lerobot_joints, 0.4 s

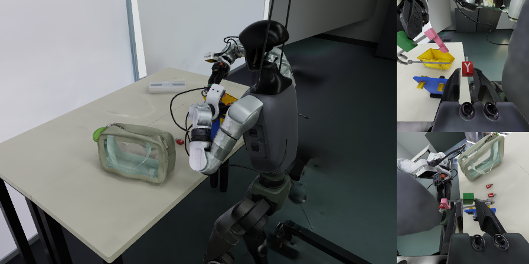R joints -81 -74 52 3 76 47 70, 256 -68 226, -14 88 -45, 91 -7 -42, 20. L joints -27 35 -5 -53 -40 60 -54, 157 -21 185, -5 -96 -27, -100 6 -2, 19. Camera -434 949 760, 51 -69 -52, -80 -60 0
{"right_j1.pos": -80.6, "right_j2.pos": -74.3, "right_j3.pos": 52.1, "right_j4.pos": 2.8, "right_j5.pos": 75.8, "right_j6.pos": 47.2, "right_j7.pos": 70.5, "right_grip.pos": 24, "left_j1.pos": -26.6, "left_j2.pos": 35.3, "left_j3.pos": -5.3, "left_j4.pos": -52.5, "left_j5.pos": -40.2, "left_j6.pos": 59.6, "left_j7.pos": -53.9, "left_grip.pos": 23}

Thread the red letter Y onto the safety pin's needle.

{"right_j1.pos": -80.6, "right_j2.pos": -74.3, "right_j3.pos": 52.1, "right_j4.pos": 2.8, "right_j5.pos": 75.8, "right_j6.pos": 47.2, "right_j7.pos": 70.5, "right_grip.pos": 9, "left_j1.pos": -26.7, "left_j2.pos": 35.4, "left_j3.pos": -5.1, "left_j4.pos": -52.0, "left_j5.pos": -40.1, "left_j6.pos": 58.6, "left_j7.pos": -54.1, "left_grip.pos": 9}
